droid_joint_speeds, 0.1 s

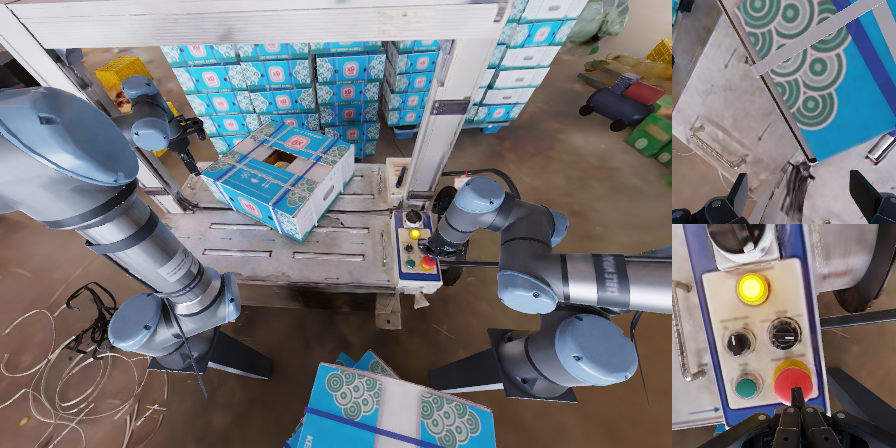R joints -21 -72 -141 -55 85 76, 256 -245 102, 9 0 -100, -13 -99 -1, 0. L joints -64 -95 -109 -54 92 80, 548 597 193, 16 11 -98, -80 -57 -19, 87. Camera -115 3 757, 59 7 -80, 7 -100 -4

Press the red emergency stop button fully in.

[-0.02, -0.06, -0.03, 0.09, 0.00, -0.02, 1.00, 0.00, 0.00, 0.00, 0.00, 0.00, 0.00, 0.00]
